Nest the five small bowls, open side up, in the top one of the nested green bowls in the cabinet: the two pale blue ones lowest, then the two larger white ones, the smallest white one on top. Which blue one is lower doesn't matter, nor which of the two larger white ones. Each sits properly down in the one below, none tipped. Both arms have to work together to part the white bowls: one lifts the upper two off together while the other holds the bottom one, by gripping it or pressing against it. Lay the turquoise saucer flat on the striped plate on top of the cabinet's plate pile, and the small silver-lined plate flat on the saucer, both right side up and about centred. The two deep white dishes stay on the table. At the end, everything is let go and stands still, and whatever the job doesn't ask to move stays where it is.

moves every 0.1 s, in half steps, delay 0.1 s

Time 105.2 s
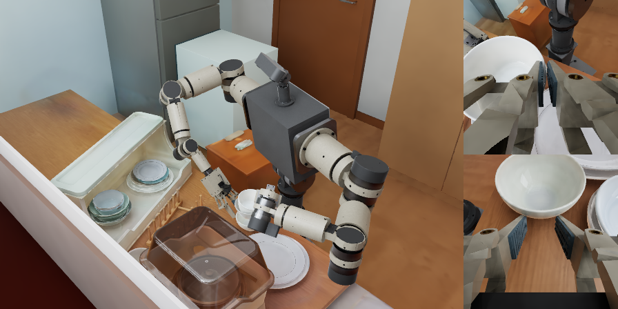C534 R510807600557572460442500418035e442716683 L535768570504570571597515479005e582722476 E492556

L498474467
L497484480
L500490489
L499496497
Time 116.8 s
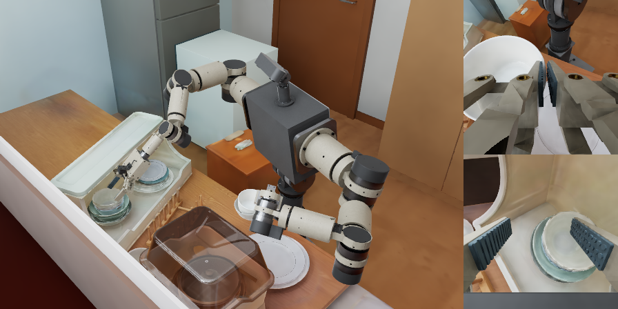C534 R393775588436570467449494586068e454700675 L535762563504570572596516478005e585720475 E492556

hold
R507496492496502494500e502496501
R526484472479502481500e500482511
R554462444460502465500e497462525
R574430426446504453500e498450533
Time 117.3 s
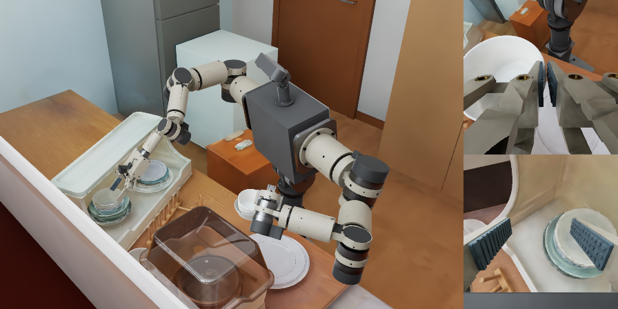C534 R398772583444572459450510586068e454697677 L535762563504570572596516479005e585720475 E492556

R587392416435504446500e501440541
R591358418432504443500e504438545
R586336429433504446500e506442543
R575334446439504452500e510450540
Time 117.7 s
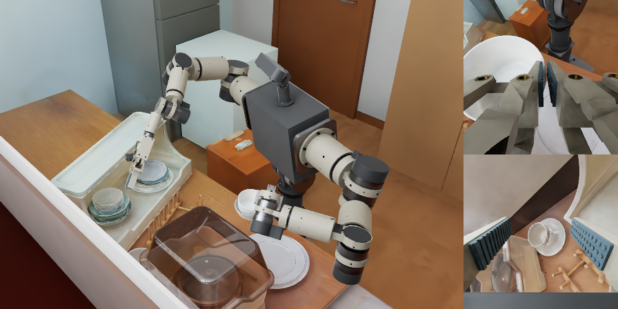C534 R418746565473561426471568567068e454686685 L535762563504570572596516479005e585720475 E492556

R554358468455502463500e509462532
R529412486474500479500e505478519
R510468496490500494500e503492508
R502496501
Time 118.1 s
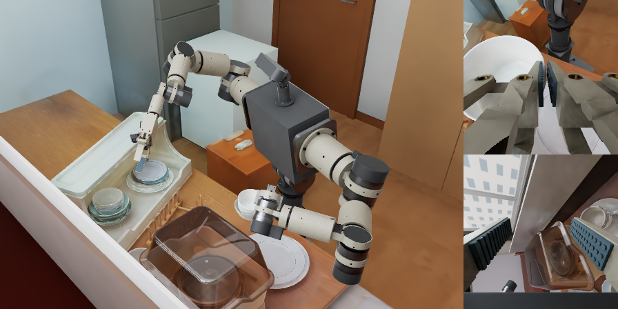C534 R428721558484542410490590543068e455679691 L535762563504570572596516479005e585720475 E492556

hold
hold
hold
L484486519501502498496e476476512
L450458560499502497496e433424538
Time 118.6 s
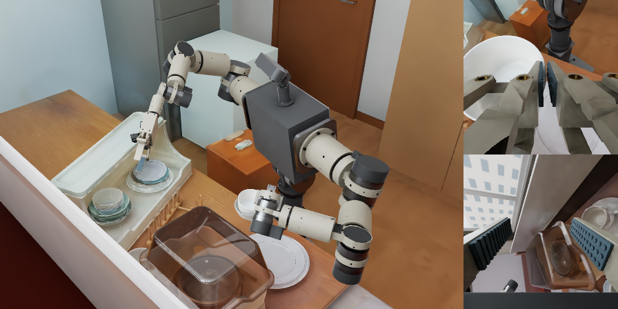C534 R429721558484541410490590543068e455678691 L534762564505570572596516478005e584718476 E492556

L426446582494498498496e416388564
L440462562492496499496e439408560
L476488523493498501496e476462527
L497498503
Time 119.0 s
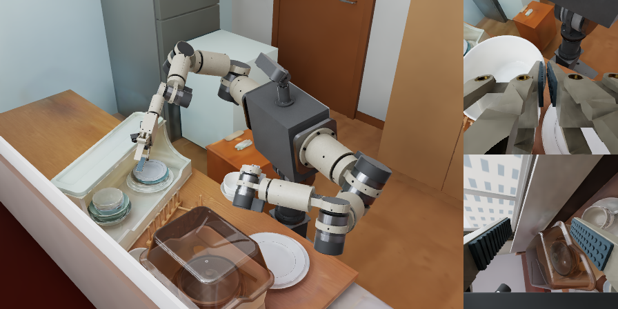C534 R428721558484541410490590543068e455678692 L522753577505572570597514479005e571702485 E492556

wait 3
B502495495
B503491490
B505486486
B506483484
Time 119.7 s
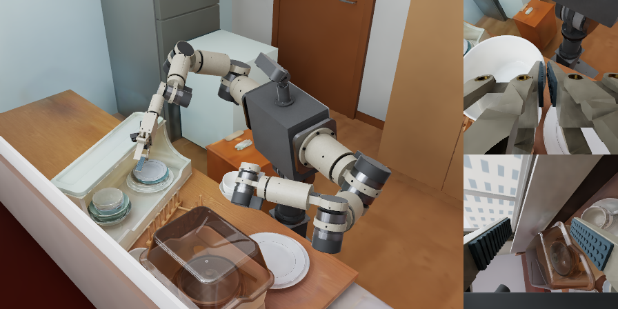C534 R427721560484541410491590543068e455678693 L521753578505572569597514479005e569701487 E492556

B506481482
B507481482
B507481482
B507481482
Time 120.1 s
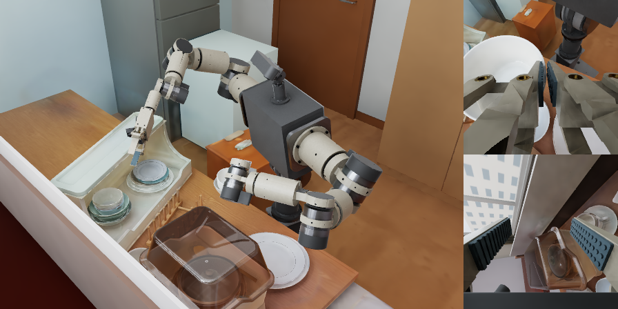C534 R421721568481541411492590543068e453678700 L515753583507572569596514476005e561701490 E492556

B507481482
B506481482
B506481482
B506481482
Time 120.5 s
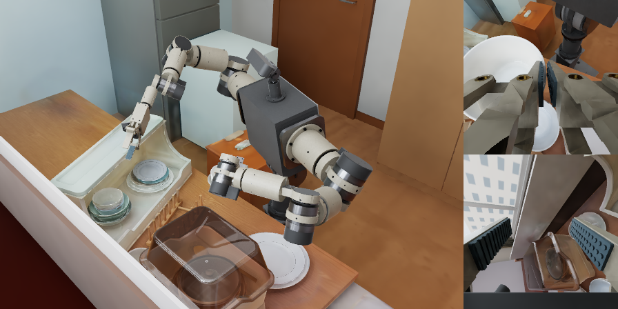C534 R415721576478541412494590543068e452678707 L510753589509572569595514473005e552701494 E492556

B507481482
B507481482
B507481482
B507481482
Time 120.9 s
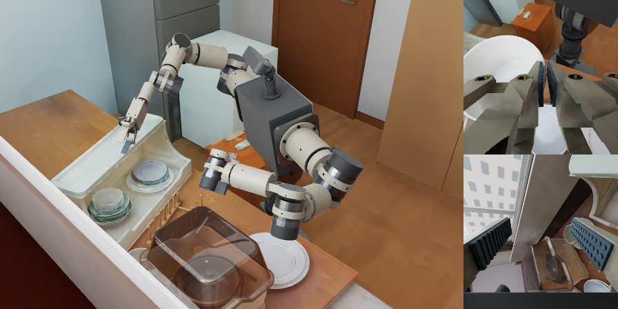C534 R409721585475541412495590544068e450678715 L504753595512572568594514469005e543701498 E492556

B507481481
B507481482
B507481482
B507481482
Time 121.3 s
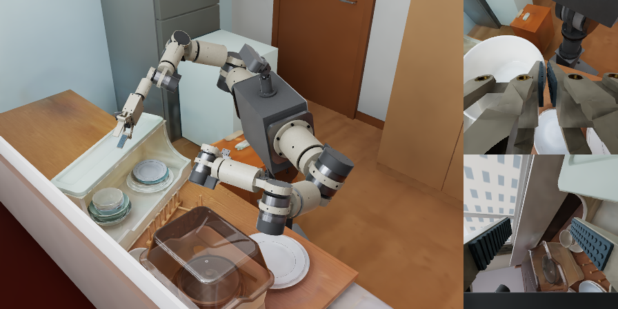C534 R404721595472541413497590544068e449678723 L499753601514572568593514466005e535701503 E492556

B506481482
B506481482
B506481482
B507481482
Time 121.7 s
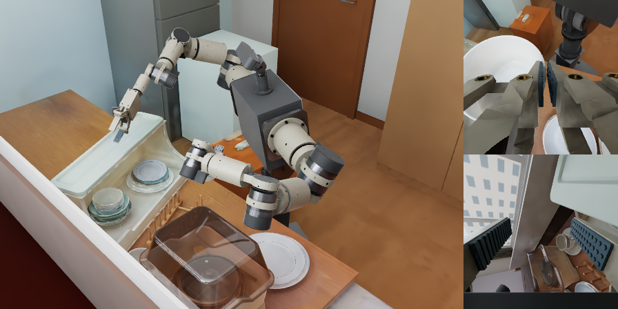C534 R398721604469541414498590544068e448678730 L494753607516572567592514463005e526701508 E492556

B507482481
B506486486
B504491492
B503495496
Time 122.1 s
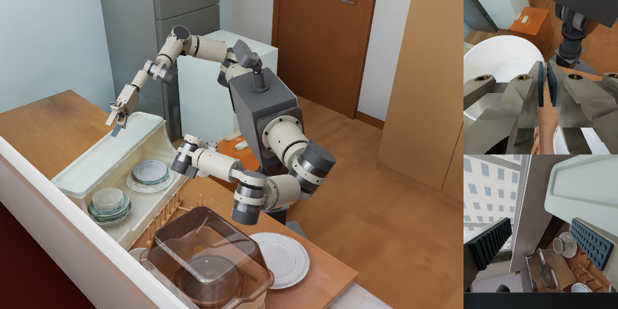C534 R394721613466541415499590544068e448678737 L489753613519572567591514460005e519701512 E492556

hold
hold
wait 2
L480500509503494496496e493502505
L425504526508476491496e481502519
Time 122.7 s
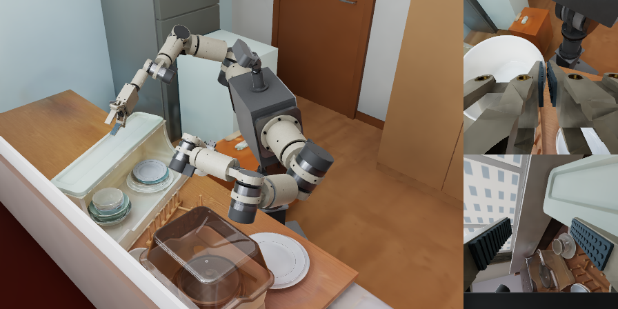C534 R393721614465541416500590544068e448678739 L487753614519572567591513460005e516701514 E492556

L354514535512454488496e466500535
L297530523512436490496e457502550
L262548495507426495496e452506557
L257552461500426500496e453510563
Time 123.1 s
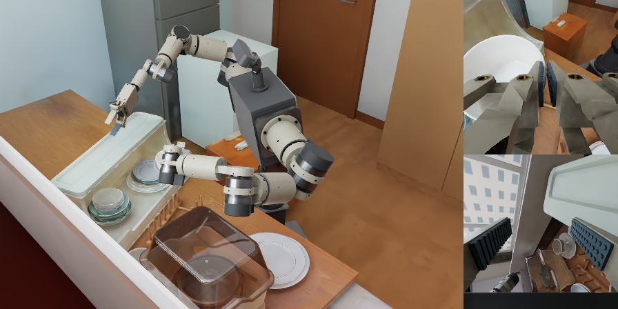C534 R393721614466541416500590544068e448678739 L450757619493565576600509501005e509702522 E492556

L281546437497434506496e458510560
L333532433496450510496e470510548
L404518454495472507496e483508528
L468506485498490502496e494504509
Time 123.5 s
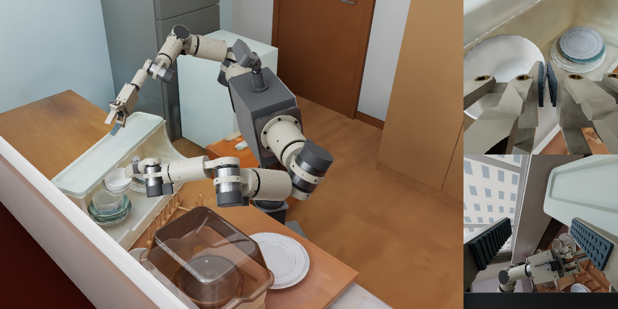C534 R393721614465541416500590544068e448678739 L407765607458565564589513544005e501704533 E492556

L496502497
hold
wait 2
L498500502
L493502503
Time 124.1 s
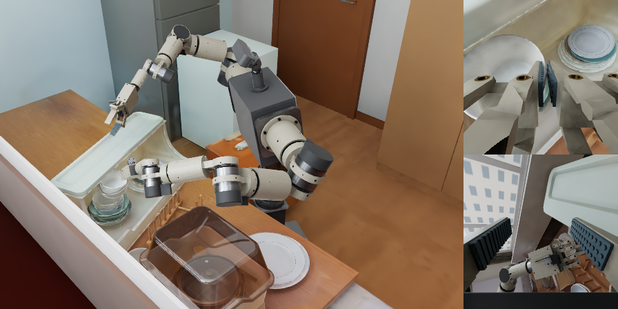C534 R393721614465541416500590544068e448678739 L405766606456565563587514547005e500704535 E492556

L491506505
L487508506
L482510509
L482514509500502502496
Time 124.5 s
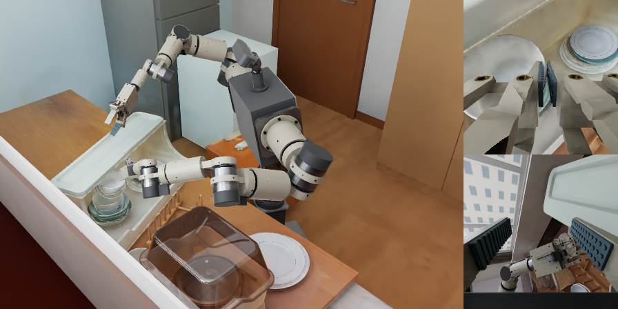C534 R393721614465541416500590544068e448678739 L402767607456565563587513547005e498707537 E492556

L482516509
L482516509
L485518508
L485518508
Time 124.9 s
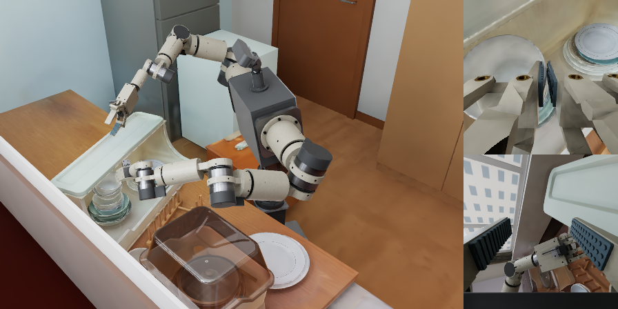C534 R393721614465541416500590544068e448678739 L399770609456564563588514546005e495711541 E492556

L487518506
L491520505
L495520503
L498520502
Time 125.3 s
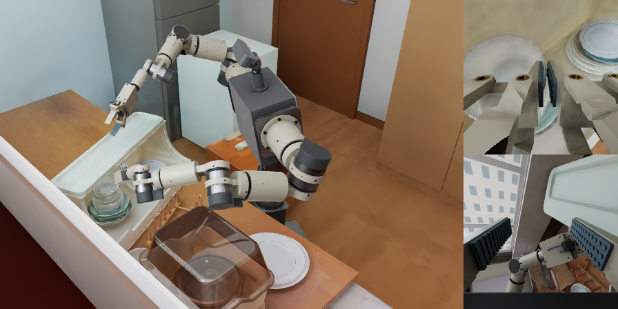C534 R393721614465541416500590544068e448678739 L396775610456564563588514546005e494716545 E492556

L500522502
L500522502
L500518500
L500514500
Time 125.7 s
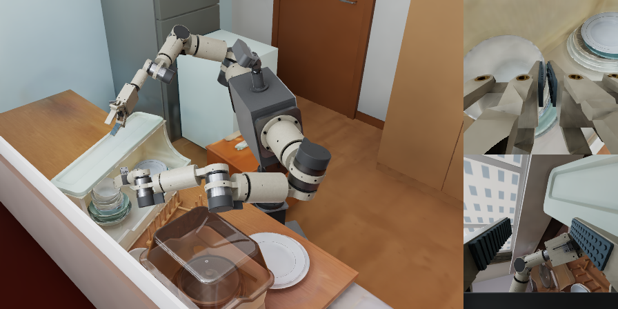C534 R393721614465541416500590544068e448678739 L396779610456564563588514546005e493719545 E492556

L500508500500500500514
L500506500500500500514
L500498502500500500511
L502492502
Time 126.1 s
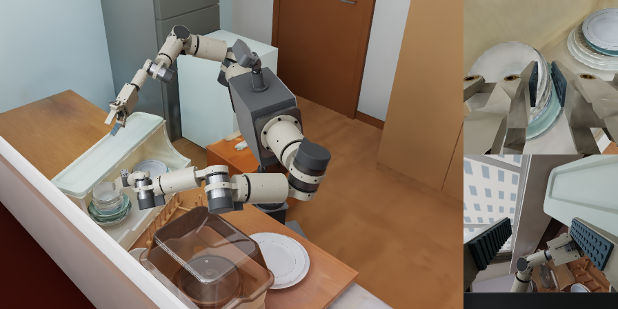C534 R393721614465541416500590544068e448678739 L396781610456564563588514546017e493720545 E492556

L502480502
L504470503
L510462500
L515454496
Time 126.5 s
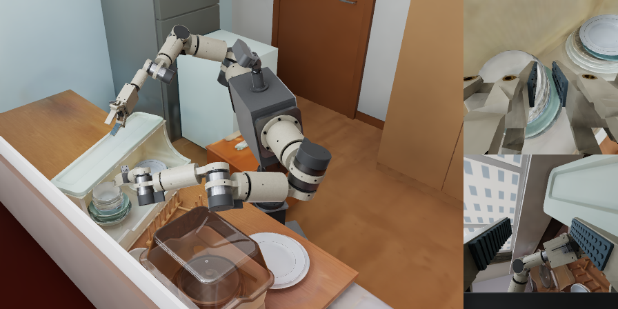C534 R393721614465541416500590544068e448678739 L397776610457565563588514546018e494716544 E492556

L528448490500500500540
L539448486500500500540
L541452482500498502540
L542458481500498500527
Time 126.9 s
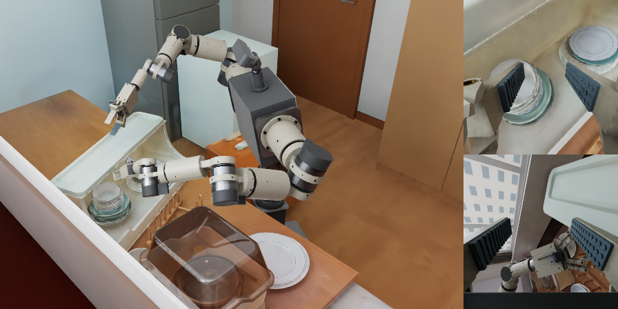C534 R393721615465541416500590544068e448678739 L404766608457565563588514546054e499705537 E492556

L531470487500500500515
L518482491500500500506
L509490495
hold
